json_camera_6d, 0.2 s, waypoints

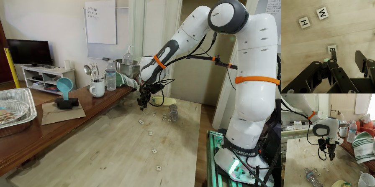R 20 96 969, -7 91 40, -56 30 -77, 39. Camera 521, 5 -92 -39
{"arm": {"position": [0.020, 0.096, 0.969], "rotation": [0.826, 0.278, -0.490, -0.559, 0.300, -0.773], "gripper": 0.039}}

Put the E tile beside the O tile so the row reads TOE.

{"arm": {"position": [0.021, 0.102, 0.981], "rotation": [0.865, 0.233, -0.444, -0.499, 0.310, -0.809], "gripper": 0.038}}
